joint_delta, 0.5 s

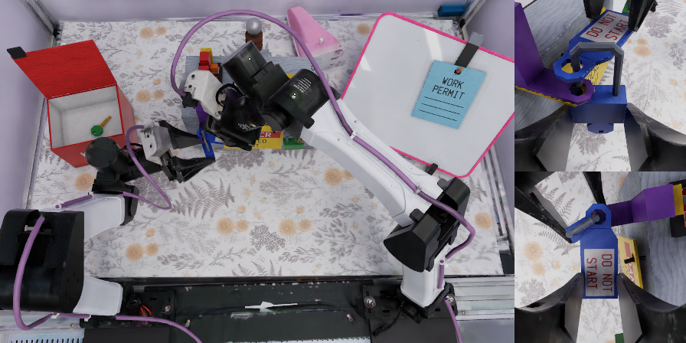R joints 44 117 118 -57 -21 -27, 321 72 216, 13 62 -77, 98 -21 0, 33. L joints -5 95 27 67 68 0, 315 124 153, 30 -95 0, -95 -30 1, 42. Camera 22 27 893, 31 -1 -95, -3 -100 0

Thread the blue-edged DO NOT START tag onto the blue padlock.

R500500500500500500489 L500508504510500500488
